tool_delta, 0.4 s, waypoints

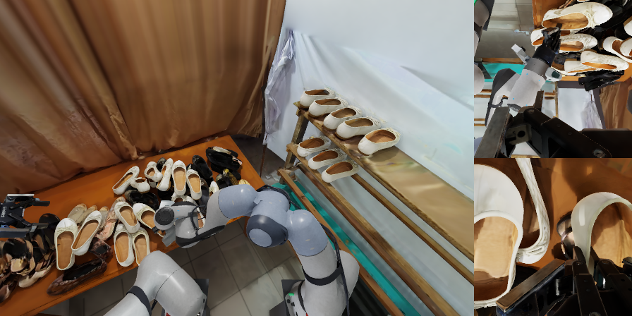R -363 1009 445, -31 90 31, -69 1 -72, 9. L -623 627 304, 61 71 36, -51 0 86, 88. Camera 1092, 2 73 68, 100 -3 0

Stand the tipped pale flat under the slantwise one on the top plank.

R480503469499498499491 L500500500
